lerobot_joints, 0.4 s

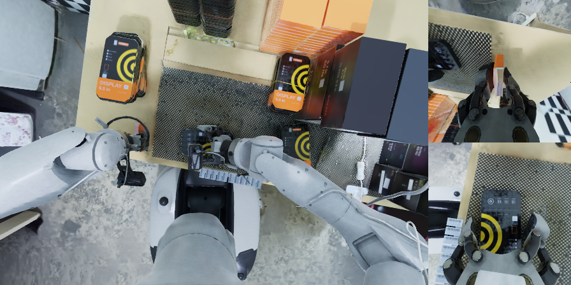R joints -60 -50 24 -99 -66 -30 26, 275 10 13, 5 71 -70, 100 -2 6, 106. L joints 32 -36 -4 -112 175 -51 47, 287 193 43, 0 -10 -99, 1 99 -10, 14. Camera 358 -30 717, -11 0 -99, 2 -100 0
{"right_j1.pos": -59.8, "right_j2.pos": -50.3, "right_j3.pos": 23.7, "right_j4.pos": -99.3, "right_j5.pos": -66.5, "right_j6.pos": -29.8, "right_j7.pos": 26.4, "right_grip.pos": 88, "left_j1.pos": 32.1, "left_j2.pos": -35.7, "left_j3.pos": -3.7, "left_j4.pos": -111.5, "left_j5.pos": 175.2, "left_j6.pos": -51.4, "left_j7.pos": 47.5, "left_grip.pos": 12}

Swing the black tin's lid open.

{"right_j1.pos": -59.8, "right_j2.pos": -50.4, "right_j3.pos": 23.6, "right_j4.pos": -99.3, "right_j5.pos": -66.5, "right_j6.pos": -29.8, "right_j7.pos": 26.8, "right_grip.pos": 63, "left_j1.pos": 27.1, "left_j2.pos": -40.2, "left_j3.pos": 4.9, "left_j4.pos": -107.4, "left_j5.pos": 174.2, "left_j6.pos": -54.5, "left_j7.pos": 43.7, "left_grip.pos": 9}
